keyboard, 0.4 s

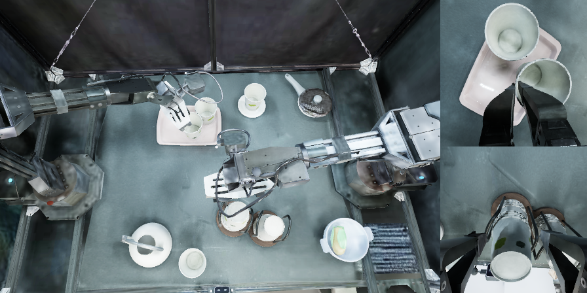R 48 648 106, 1 100 -2, 99 -1 12, 61. L -102 740 368, 32 94 14, 50 -4 -87, 1. Camera 838, 1 94 34, 100 -1 0

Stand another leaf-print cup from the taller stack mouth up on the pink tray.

R> a1 r1 L> x1
